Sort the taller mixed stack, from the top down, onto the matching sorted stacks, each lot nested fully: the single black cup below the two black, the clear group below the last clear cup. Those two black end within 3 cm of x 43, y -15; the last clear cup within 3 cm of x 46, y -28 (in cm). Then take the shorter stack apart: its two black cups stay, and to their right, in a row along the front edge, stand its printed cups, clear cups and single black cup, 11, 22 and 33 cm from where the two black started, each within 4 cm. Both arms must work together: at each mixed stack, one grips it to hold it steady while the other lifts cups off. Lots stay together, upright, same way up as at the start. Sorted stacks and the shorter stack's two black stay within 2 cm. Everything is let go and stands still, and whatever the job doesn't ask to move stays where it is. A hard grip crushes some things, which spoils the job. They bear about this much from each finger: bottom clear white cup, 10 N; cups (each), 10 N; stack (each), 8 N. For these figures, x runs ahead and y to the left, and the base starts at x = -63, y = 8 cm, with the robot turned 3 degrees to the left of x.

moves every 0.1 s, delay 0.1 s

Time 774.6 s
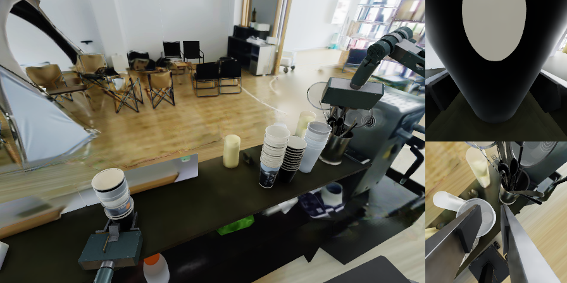C535 R621591426519586547592501462023e659548327 L426656362492507599600500508071e394649213 E480535

hold
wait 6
R496499502e497499503
R483498507500497500500e491498509
R466497512500493499500e484496517
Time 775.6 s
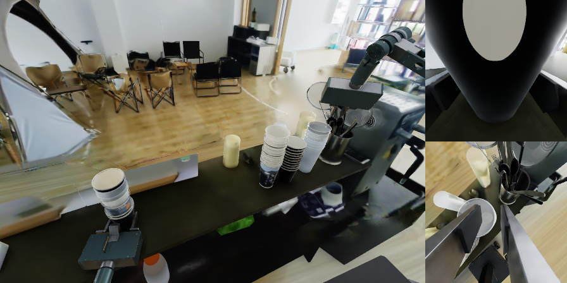C535 R620590427519586547593500462023e657548329 L426656362492507599600500508070e394649213 E480535

R448495516501490499500e475495524
R432495517501487499500e467494528
R418497515501484498500e458494532
R402498512501482498500e448494534
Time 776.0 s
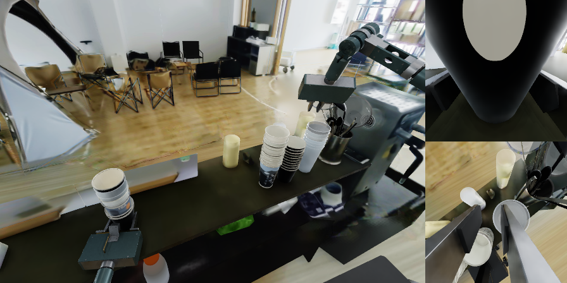C535 R596588434513585551597499478023e646546339 L426656362492507599600500508070e394649213 E480535

R392500505501481498500e441495533
R382502497500479499500e434497530
R373505486500477499500e427499525
R373508475500478499500e425501519
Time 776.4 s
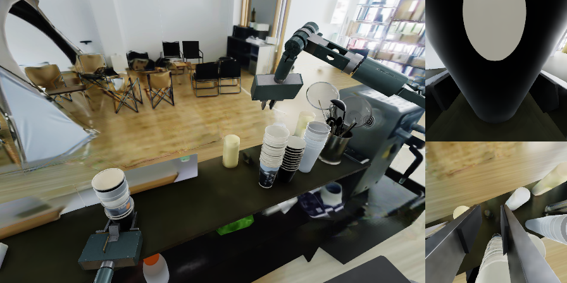C535 R549588436499584554600497507023e620544352 L426656362492507599600500508070e394649213 E480535

R369510461499477499500e420503512
R374512450499477500500e422504504
R378513439499477500500e423506497
R387514431499478500500e426507491
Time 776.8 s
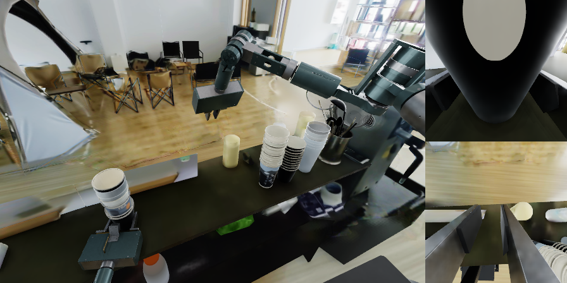C535 R495593420482585550591496540023e588545357 L426656362492507599600500508070e394649213 E480535

R399514427498480500500e433507485
R410513424498482500500e438507481
R423511427498483501500e447507479
R438510433498485501500e457506480
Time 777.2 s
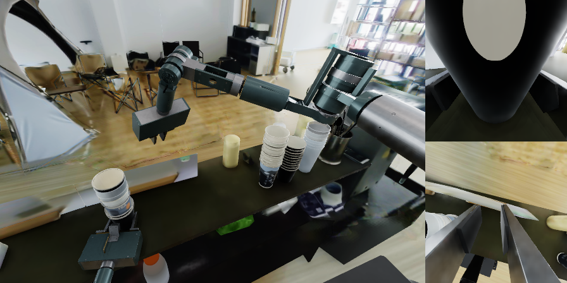C535 R452598390468586540576498565023e560548351 L426656362492507599600500508070e394649213 E480535

R453508443499489500500e465505482
R467506457499492500500e475504485
R481503474499495500500e486502492
R493501490e495501497
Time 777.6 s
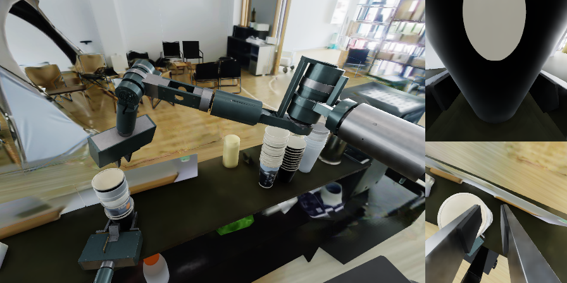C535 R434601369462586533565500576023e547550344 L426656362492507599600500508070e394649213 E480535

hold
hold
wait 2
R499508501e501504501
R499524502e501512502
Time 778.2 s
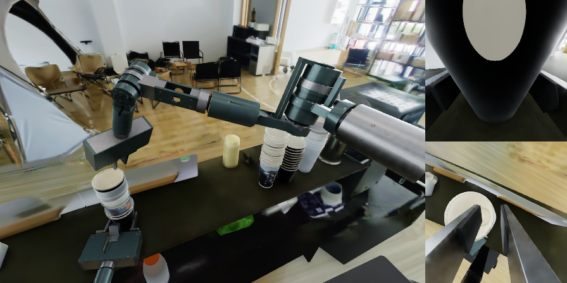C535 R433602367461586532565500576023e545551344 L426656362492507599600500508070e394649213 E480535

R499527502e501514502
R500513500e500507501
R500503500
hold
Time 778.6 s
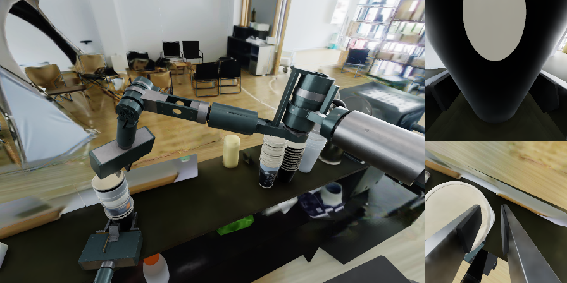C535 R433610368462587532565500576023e546555344 L426656362492507599600500508070e394649213 E480535

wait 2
R500498498
R500497497
R499498498500500500483
R499499500500500500484
hold
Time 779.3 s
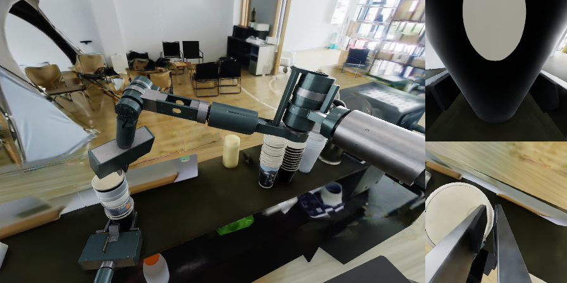C535 R432609368462587532565500576007e545554344 L426656362492507599600500508070e394649213 E480535

hold
hold
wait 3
R500494500
R500488500
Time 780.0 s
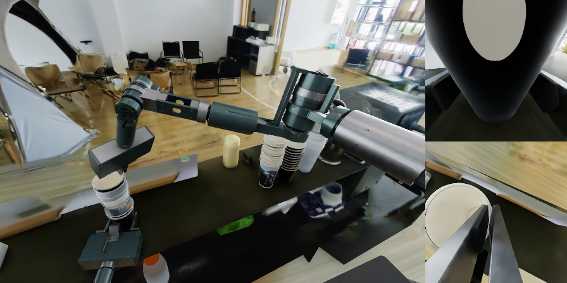C535 R433609368462586533565500576005e545554344 L426656362492507599600500508070e394649213 E480535

R500486500
R500486500
R500486500
R500488500
